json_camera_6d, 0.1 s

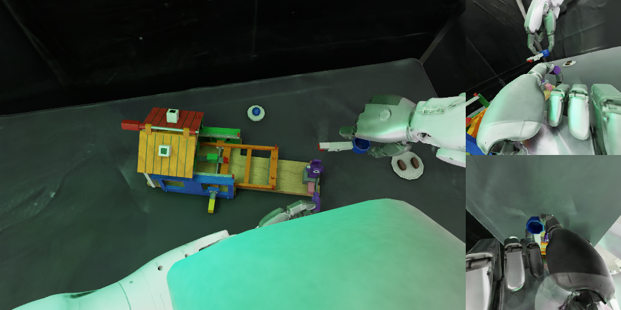R 276 -25 749, 9 22 97, 74 64 -21, 34, tips -48 -73 199, -46 -118 200, -25 -78 97, -5 -81 92, 14 -86 82. L 169 107 729, 82 -55 -16, 45 46 77, 13, tips -43 83 192, -43 105 193, -27 76 99, -5 78 94, 13 84 84. Camera 799, 0 -42 -91
{"right": {"position": [0.276, -0.025, 0.749], "rotation": [0.668, -0.737, 0.106, 0.739, 0.639, -0.213], "gripper": 0.034, "thumb": [-0.048, -0.073, 0.199], "index": [-0.046, -0.118, 0.200], "middle": [-0.025, -0.078, 0.097], "ring": [-0.005, -0.081, 0.092], "little": [0.014, -0.086, 0.082]}, "left": {"position": [0.169, 0.107, 0.729], "rotation": [0.346, 0.701, -0.623, 0.450, 0.459, 0.766], "gripper": 0.013, "thumb": [-0.043, 0.083, 0.192], "index": [-0.043, 0.105, 0.193], "middle": [-0.027, 0.076, 0.099], "ring": [-0.005, 0.078, 0.094], "little": [0.013, 0.084, 0.084]}}

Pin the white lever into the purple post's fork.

{"right": {"position": [0.267, -0.020, 0.740], "rotation": [0.702, -0.707, 0.089, 0.704, 0.669, -0.240], "gripper": 0.017, "thumb": [-0.048, -0.073, 0.199], "index": [-0.046, -0.118, 0.200], "middle": [-0.025, -0.078, 0.097], "ring": [-0.005, -0.081, 0.092], "little": [0.014, -0.086, 0.082]}, "left": {"position": [0.169, 0.106, 0.729], "rotation": [0.345, 0.701, -0.624, 0.451, 0.459, 0.766], "gripper": 0.000, "thumb": [-0.043, 0.083, 0.192], "index": [-0.043, 0.105, 0.193], "middle": [-0.027, 0.076, 0.099], "ring": [-0.005, 0.078, 0.094], "little": [0.013, 0.084, 0.084]}}
